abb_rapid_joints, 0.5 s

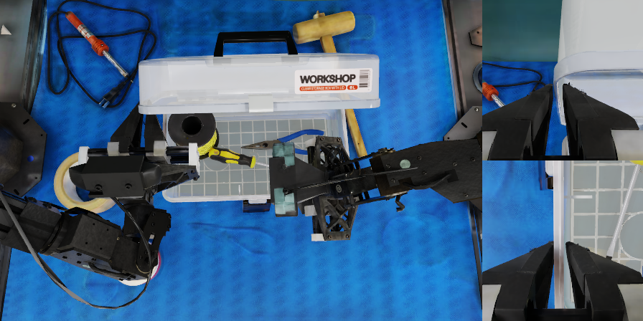R joints 13 3 35 -5 31 14, -71 -93 74, -2 34 -94, 100 4 0, 7. L joints -27 17 25 62 105 -137, 33 145 193, 99 4 -15, 4 -100 -2, 2. Camera -138 10 678, 20 0 -98, 1 -100 0
T_ROB_R: MoveAbsJ [12.7,3.4,35.4,-5.2,31.4,14.2], vmax, fine, tool0;
T_ROB_R: g_MoveTo 6.5;
T_ROB_L: MoveAbsJ [-27.3,17.3,24.6,62.4,105.3,-137.0], vmax, fine, tool0;
T_ROB_L: g_MoveTo 2.3;

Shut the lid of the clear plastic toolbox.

T_ROB_R: MoveAbsJ [12.4,3.4,35.3,-5.5,31.5,14.6], vmax, fine, tool0;
T_ROB_R: g_MoveTo 0.0;
T_ROB_L: MoveAbsJ [-29.3,21.2,23.8,63.6,108.2,-140.0], vmax, fine, tool0;
T_ROB_L: g_MoveTo 0.0;
